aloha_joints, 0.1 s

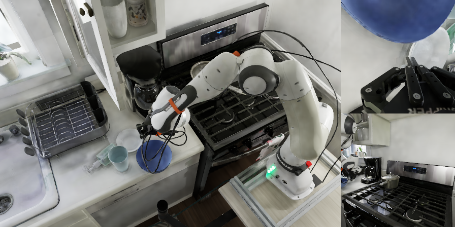R joints 27 39 19 -114 35 173 20, 483 492 39, 11 46 -88, 20 86 48, 6. Camera -188 714 1180, 51 -30 -81, -50 -86 0
[0.471, 0.681, 0.339, -1.988, 0.606, 3.025, 0.342, 0.06]

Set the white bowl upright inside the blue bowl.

[0.473, 0.656, 0.327, -1.999, 0.602, 3.001, 0.357, 0.00]
